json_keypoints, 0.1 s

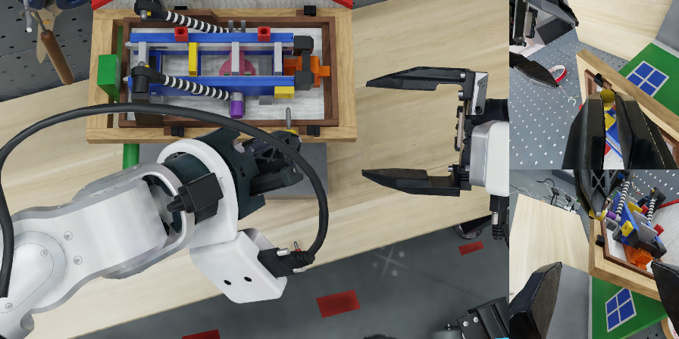R 262 -80 267, 33 93 -16, 84 -21 50, 68. L 265 -2 280, 32 -71 -63, 16 69 -70, 10. Camera 116 59 791, 26 -6 -96, -24 -97 0
{"right": {"points": [222.3, -191.4, 286.4, 224.8, -70.4, 244.9, 298.9, -89.0, 289.4]}, "left": {"points": [226.0, 83.1, 355.4, 267.1, 8.3, 269.8, 262.3, -12.4, 290.8]}}

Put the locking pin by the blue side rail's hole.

{"right": {"points": [222.2, -191.3, 286.5, 224.3, -70.2, 244.6, 299.4, -89.1, 289.7]}, "left": {"points": [226.5, 82.6, 356.2, 267.7, 4.3, 274.5, 264.4, -9.5, 288.6]}}
